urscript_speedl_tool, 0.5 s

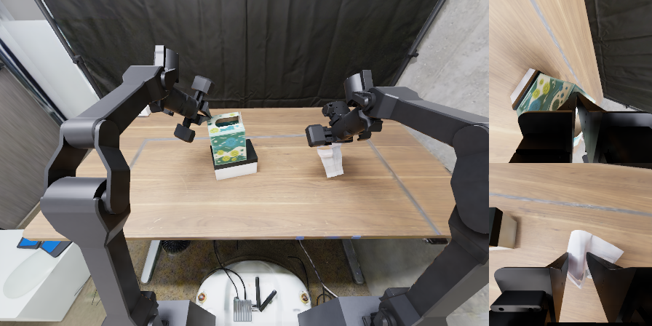R 264 393 469, -10 85 51, 98 1 18, 24. L -122 327 518, 40 71 58, 41 -71 58, 0. Camera 545, -1 73 69, 100 1 0

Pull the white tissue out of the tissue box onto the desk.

speedl(in_tool([-0.025, 0.015, 0.000, -0.01, -0.07, 0.04]), a=5) # right
rq_move(255) # right
speedl(in_tool([0.000, 0.000, 0.001, 0.00, 0.00, 0.00]), a=5) # left
rq_move(255) # left
